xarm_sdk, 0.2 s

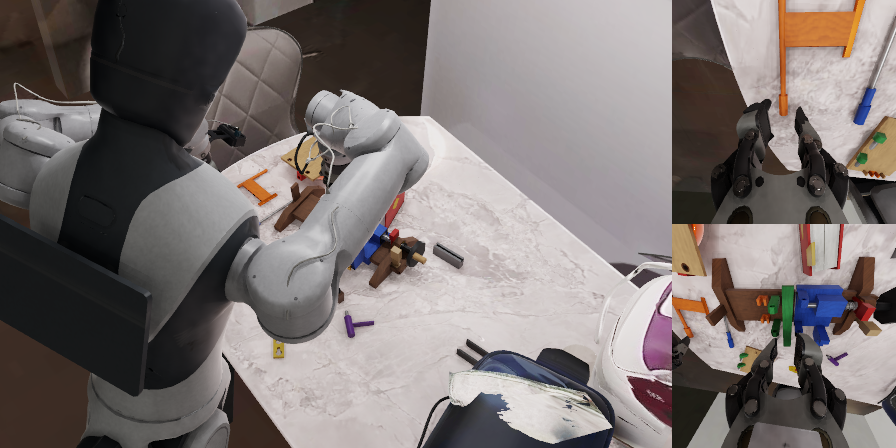R 505 -35 139, 13 2 -99, -14 -99 -4, 24. L 469 286 43, 24 -5 -97, -28 -96 -2, 29. Camera -613 -669 1398, 60 35 -72, 50 -87 0
right.set_servo_cartesian([504.7, -35.3, 139.3, -177.6, -7.0, -8.3])
right.set_gripper_position(172)
left.set_servo_cartesian([468.5, 286.0, 43.3, -178.8, -14.4, -16.8])
left.set_gripper_position(206)

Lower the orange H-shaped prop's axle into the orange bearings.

right.set_servo_cartesian([505.7, -36.0, 139.6, -177.9, -7.4, -8.1])
right.set_gripper_position(174)
left.set_servo_cartesian([468.1, 286.6, 40.6, -178.7, -14.3, -16.8])
left.set_gripper_position(208)
